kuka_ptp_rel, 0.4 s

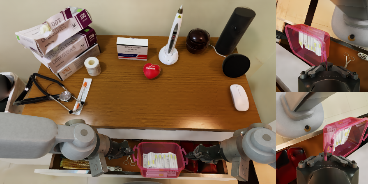R joints -70 23 -8 119 -46 30 -42, 242 -167 -135, 4 51 -86, 34 80 49, 8. L joints -9 -34 99 -123 26 7 25, 253 55 -122, 5 -50 -86, -31 81 -49, 6. Camera 113 38 627, 49 0 -87, 1 -100 1

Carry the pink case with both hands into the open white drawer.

R: PTP_REL {A1 2.01, A2 3.67, A3 -1.08, A4 -4.36, A5 -1.71, A6 2.14, A7 -0.12}
R: GRIP(0.0)
L: PTP_REL {A1 3.14, A2 -1.54, A3 -2.35, A4 4.40, A5 0.46, A6 -1.89, A7 -0.88}
L: GRIP(0.0)
